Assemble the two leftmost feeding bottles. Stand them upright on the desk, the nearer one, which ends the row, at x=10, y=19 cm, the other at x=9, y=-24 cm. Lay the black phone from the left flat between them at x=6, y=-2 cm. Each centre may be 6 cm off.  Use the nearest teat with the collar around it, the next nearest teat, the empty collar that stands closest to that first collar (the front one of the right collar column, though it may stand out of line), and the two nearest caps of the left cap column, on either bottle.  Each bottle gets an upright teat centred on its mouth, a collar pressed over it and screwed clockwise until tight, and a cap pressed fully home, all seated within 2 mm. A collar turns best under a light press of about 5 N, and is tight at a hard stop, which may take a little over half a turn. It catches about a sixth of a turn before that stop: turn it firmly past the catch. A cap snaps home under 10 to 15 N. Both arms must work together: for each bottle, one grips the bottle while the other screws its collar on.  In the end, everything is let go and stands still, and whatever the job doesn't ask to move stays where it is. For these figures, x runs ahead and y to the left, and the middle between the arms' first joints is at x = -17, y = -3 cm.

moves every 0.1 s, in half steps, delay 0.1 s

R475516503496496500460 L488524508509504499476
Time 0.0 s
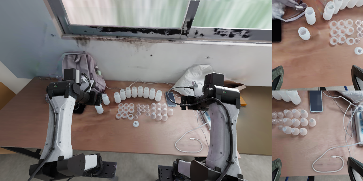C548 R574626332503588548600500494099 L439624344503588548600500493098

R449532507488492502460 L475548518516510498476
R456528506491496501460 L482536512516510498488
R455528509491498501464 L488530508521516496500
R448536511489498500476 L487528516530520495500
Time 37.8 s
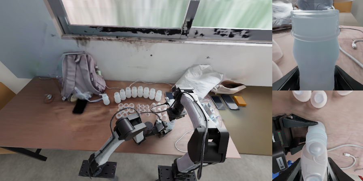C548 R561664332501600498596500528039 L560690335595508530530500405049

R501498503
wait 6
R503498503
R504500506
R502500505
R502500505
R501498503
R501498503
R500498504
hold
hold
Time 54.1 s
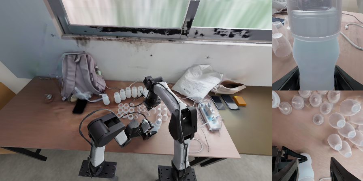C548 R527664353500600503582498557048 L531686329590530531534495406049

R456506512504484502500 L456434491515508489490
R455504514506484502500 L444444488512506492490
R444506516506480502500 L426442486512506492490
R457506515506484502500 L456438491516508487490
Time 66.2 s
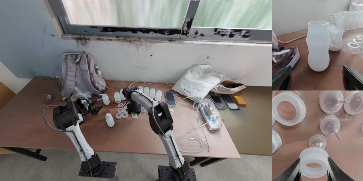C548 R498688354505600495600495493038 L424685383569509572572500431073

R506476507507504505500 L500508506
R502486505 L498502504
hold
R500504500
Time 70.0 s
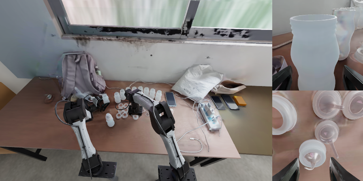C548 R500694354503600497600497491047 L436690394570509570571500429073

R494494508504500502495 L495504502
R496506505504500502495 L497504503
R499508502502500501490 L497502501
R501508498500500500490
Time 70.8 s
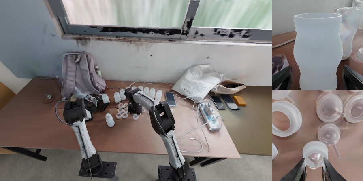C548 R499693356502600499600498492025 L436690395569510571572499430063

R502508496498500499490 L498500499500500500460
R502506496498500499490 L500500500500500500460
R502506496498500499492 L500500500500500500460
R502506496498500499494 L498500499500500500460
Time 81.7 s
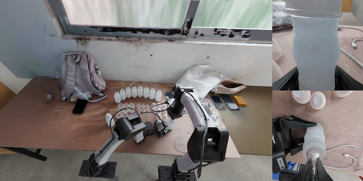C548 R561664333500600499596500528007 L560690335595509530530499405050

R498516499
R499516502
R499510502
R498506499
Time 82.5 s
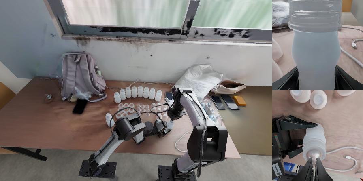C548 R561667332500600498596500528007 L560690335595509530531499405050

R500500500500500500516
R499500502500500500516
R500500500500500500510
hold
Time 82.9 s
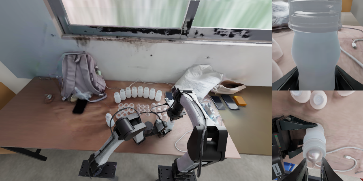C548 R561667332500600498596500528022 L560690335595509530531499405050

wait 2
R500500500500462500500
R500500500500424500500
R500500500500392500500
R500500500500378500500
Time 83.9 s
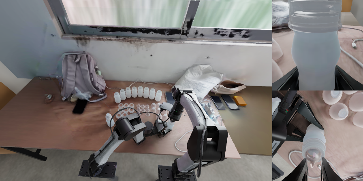C548 R563667334500600499546501589022 L560690335595509530531499405050

R500500500500362500500
R500500500500362500500
R500510500500400500540
R498522499500438500540
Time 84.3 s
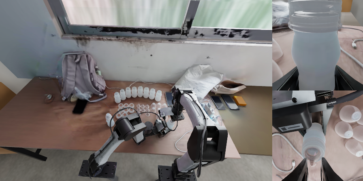C548 R563667336499600499483501598033 L560690335595509530531499405050

R499520497498468499518
R498518495498484499500
R499516497500492500500
R500518496
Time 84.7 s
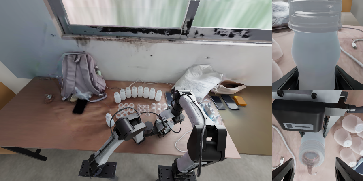C548 R563670337499600499465500594061 L560690335595509530531499405050

R500512496
R500506496
hold
hold
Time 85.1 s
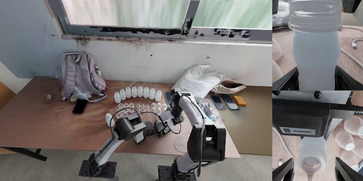C548 R563672336499600499464501593061 L560690335595509530531499405050

hold
R499498497500498500495
R498498499500498500495
R498498499500498500490
R500498500500500500490
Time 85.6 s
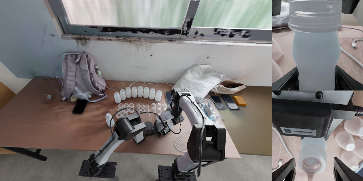C548 R563672336499600499463501593056 L560690335595509530531499405050

R501498498500500500490
R500498500500500500490
R500498500500500500490
R500498500500500500490
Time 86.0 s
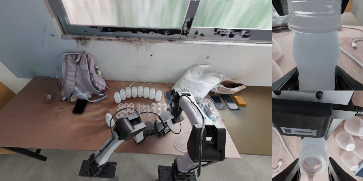C548 R563672336499600499463501593040 L560690335595509530531499405050

R500498500500500500490
R500498500500500500490
R499498502500500500495
R499498502500500500495
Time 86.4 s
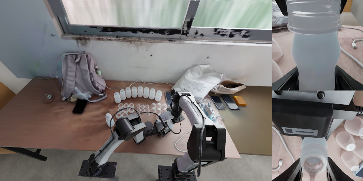C548 R563672336499600498463501593038 L560690335595509530531499405050

R499504502502500501495
R499510502502500501505
R500516500
R498516499
R498516499500524500500
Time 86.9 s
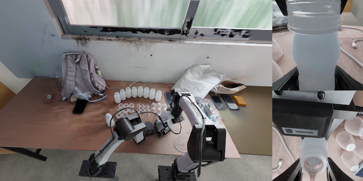C548 R563673336499600499463501593038 L560690335595509530531499405050

R498516499498548499500
R500516500498570499500
R500516500497580501500
R500516500497586501500
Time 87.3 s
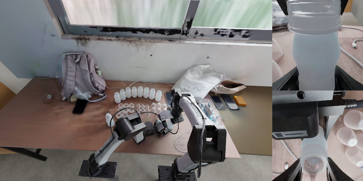C548 R563673335500600499482501598038 L560690335595509530531499405050

R500516500497588501500
R500516500498590499500
R498516499498590499500
R500516500498590499500
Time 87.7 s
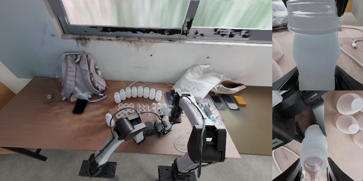C548 R563673334500600499522501598038 L560690335595509530531499405050

R500514500498590499500
R499512502500566500500
R501510503500542500500
R501510503500522500500
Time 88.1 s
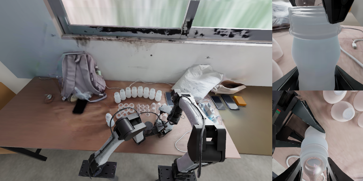C548 R563673333500600499556501583038 L560690335595509530531499405050

R501510503500512500500
R499508502500508500500
R499508502500506500500
R499508502
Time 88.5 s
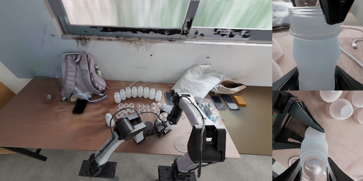C548 R563673333500600499561501580038 L560690335595509530531499405050

R501508503
R501508503
R499508502
R499508502
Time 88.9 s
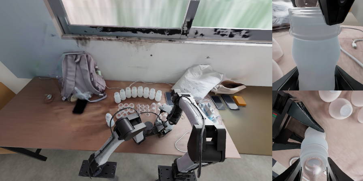C548 R563674333500600499562501579038 L560690335595509530531499405050

R499508502
R502508501
R501508503
R499508502
R499506502
R499506502
R501506503498516499500
R501506503498534499500
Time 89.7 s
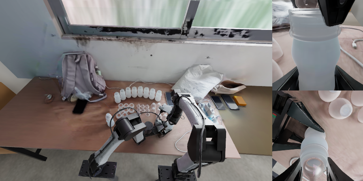C548 R563674333500600499563501578038 L560690335595509530531499405050

R501506503498548499500
R501506503498556499500
R501506503498590499500
R501506503498620499500
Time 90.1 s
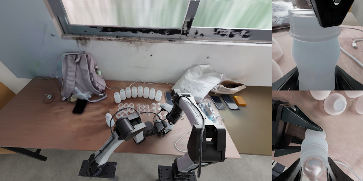C548 R562674332500600499579501562038 L560690335595509531531499405050

R501506503498646499500
R501506503500658500500
R501506503500664500500
R501506503498666499500
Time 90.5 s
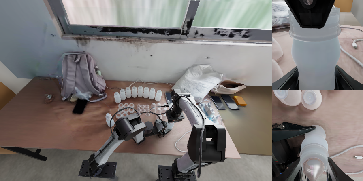C548 R560674332500600499600500500038 L560690336595509531531499405050

R501506503498622499500
R501504503498578499500
R501504503498546499500
R502504501498530499500
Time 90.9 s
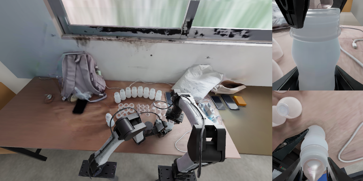C548 R559674332500600498587499450038 L560690335595509530531499405050

R500504500498520499500
R500504500497514501500
R500504500497510501500
R500504500499506502500
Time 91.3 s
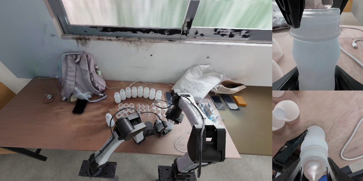C548 R559674332501600498583498444038 L560690335595509530531499405050

R499504502
R497504501
R498504499
R500504500
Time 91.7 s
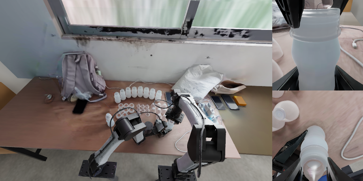C548 R559674332501600498582498443038 L560690335595509530531499405050

hold
R500504500498502499514
R500504500498502499514
R499502497498496499509
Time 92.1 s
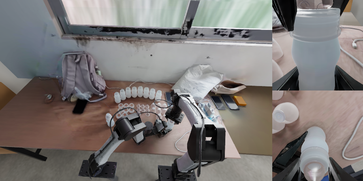C548 R559675333501600498580498440047 L560690335595509530531499405050

R500492496502492501500
R499490497502490501500
R499490497502490501500
R499460497503492499500
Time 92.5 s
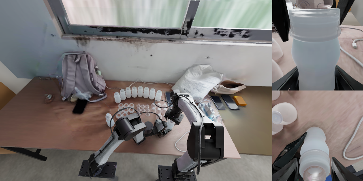C548 R559676333501600497579497439051 L560690335595509530531499405050

R499432497
R494406519511488500500
R490396539520480499500
R482428549517466501496
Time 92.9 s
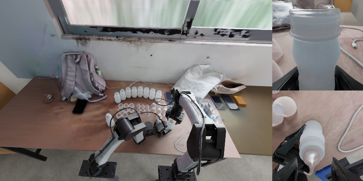C548 R559668332500600494582496442051 L560690335595509530531499405050

R472464553511454500500
R467494553504448500500
R465508553498444499500
R466508551500444500500
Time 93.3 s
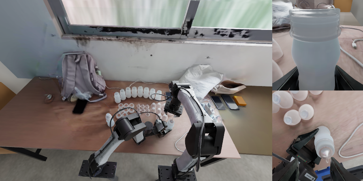C548 R556662339500600499592499460048 L560690335595509530531499405050

R464504555503442499500
R465504553503442499500
R466506557503440499500
R466506555503440499500
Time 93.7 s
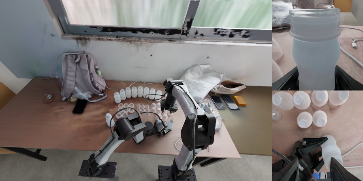C548 R551664346501600499599499487048 L560690335595509530531499405050

R466506555503440499500
R464506555504440500500
R464508555504440500500
R464516555503440499500
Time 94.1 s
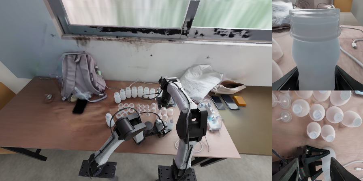C548 R547666354500600500599500516048 L560690335595509530531499405050

R464522555503440499500
R463538552499446497500
R467544547497454497500
R471546544496462498500
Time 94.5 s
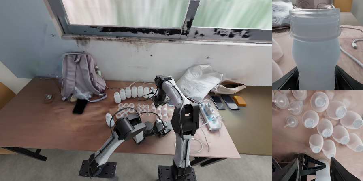C548 R543671361500600499591500542048 L560690335595509530531499405050

R478536537499470497500
R483528532503478499500
R484524528504484500500
R485522526504488500500
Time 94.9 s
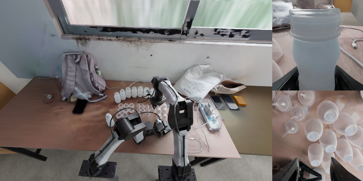C548 R541677365501600497584501554048 L560690335595509530531499405050

R487524521503490499500
R488522519503492499500
R487522516501492498500
R488526514501494498500
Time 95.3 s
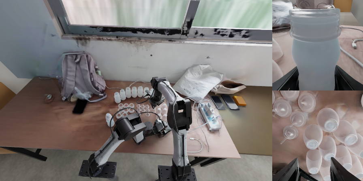C548 R540679367500600498582500557048 L560690335595509530531499405050

R488528514501494498500
R491522511
R493518506
R494518504
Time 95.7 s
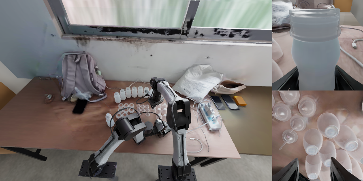C548 R539681369500600500581500558048 L560690335595509530531499405050

R494516504
R494516504
R494516504
R494512504
R497504503
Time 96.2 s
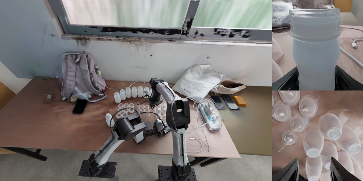C548 R538683369501600498581501559048 L560690335595509530531499405050

R500498504
R500496504
R500496504
R500496504
R500496504
R500496504
hold
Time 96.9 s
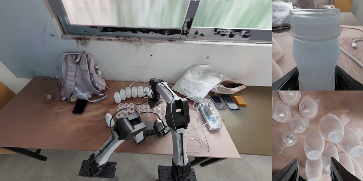C548 R538683369501600498580500560048 L560690335595509530531499405050

hold
hold
hold
R498514499
R496526498
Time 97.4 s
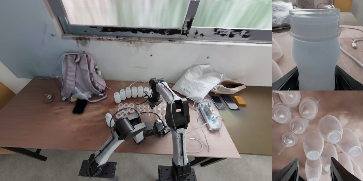C548 R538683370501600499580500560048 L560690335595509530531499405050

R496532494
R499538482492500499500
R499540480492500499500
R501538483492500499500
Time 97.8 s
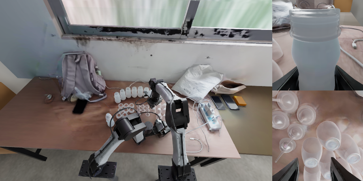C548 R537685371500600502580499560048 L560690335595509530531499405050

R501536481492500499500
R499530480492500499500
R499530480492500499500
R501532481492500499500
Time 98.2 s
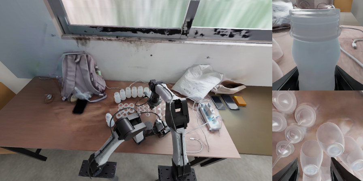C548 R537688371500600502580499560048 L560690335595509530531499405050

R501530481492500499500
R502526479492500499500
R501520481492500499500
R501518483494500500500
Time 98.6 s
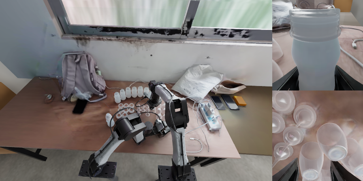C548 R537690371500600501580499560048 L560690335595509530531499405050

R501516483494500500500
R501516483494500500500
R500512485
R499506491
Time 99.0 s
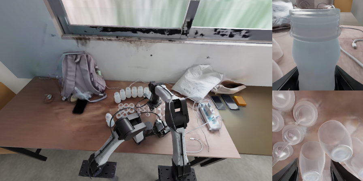C548 R538692370501600499580500560048 L560690335595509530531499405050

R498502495
hold
hold
R500496500
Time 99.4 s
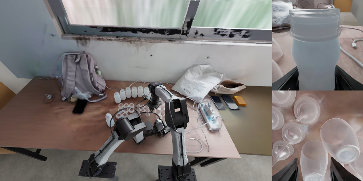C548 R538693369501600498580500560048 L560690335595509530531499405050

R501496503
R501496503500500500495
R501496503500500500495
R501496503500500500490
R501496503500500500490
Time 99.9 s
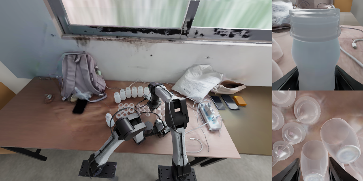C548 R538693369501600498580500560042 L560690335595509530531499405050

R501496503500500500490
R501496503502500501495
R500496504502500501495
R499472502500500500495
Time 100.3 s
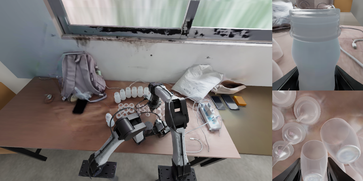C548 R538693369501600498580500560039 L560690335595509530531499405050

R501450503500502500505
R501414509506504500500
R501392509510508502500
R510376496518514503500
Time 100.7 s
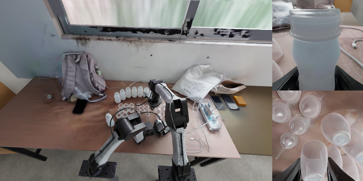C548 R538685368501600496580501560039 L560690335595509530531499405050

R521364481527518507500
R538358455532522507500
R552362431532524507500
R559398425522526505500
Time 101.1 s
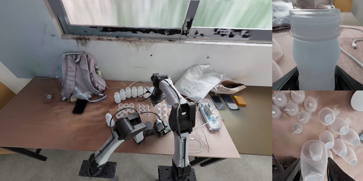C548 R540666364499600507584497555039 L560690335595509530531499405050

R556432428514524504500
R552454433507522503500
R535474452503516503500
R537482446499518502500
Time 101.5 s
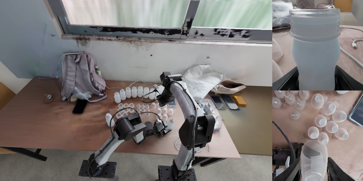C548 R548654353498599515589494545039 L560690335595509530531499405050

R543492433495520502500
R555494419491524501500
R540490441496518500500
R537498442496518500500
